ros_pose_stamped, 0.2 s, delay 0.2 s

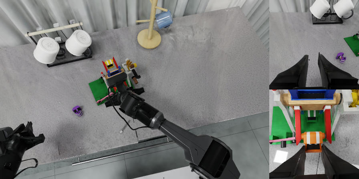R 426 -3 77, 54 10 -84, 22 -98 2, 29. L 327 339 179, 82 0 -57, 0 -100 1, 18. Camera 141 -2 759, 39 -7 -92, -20 -98 -1
right_pose: {position: {x: 0.4259, y: -0.0032, z: 0.0771}, orientation: {x: -0.952, y: -0.109, z: -0.284, w: 0.021}}
right_gripper: {position: 0.0294}
left_pose: {position: {x: 0.3274, y: 0.3385, z: 0.1795}, orientation: {x: 0.887, y: 0.002, z: 0.463, w: 0.003}}
left_gripper: {position: 0.0179}

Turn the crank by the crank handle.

right_pose: {position: {x: 0.4256, y: -0.0042, z: 0.0783}, orientation: {x: -0.953, y: -0.101, z: -0.286, w: 0.024}}
right_gripper: {position: 0.0443}
left_pose: {position: {x: 0.3272, y: 0.3387, z: 0.1797}, orientation: {x: 0.886, y: 0.002, z: 0.463, w: 0.002}}
left_gripper: {position: 0.0175}
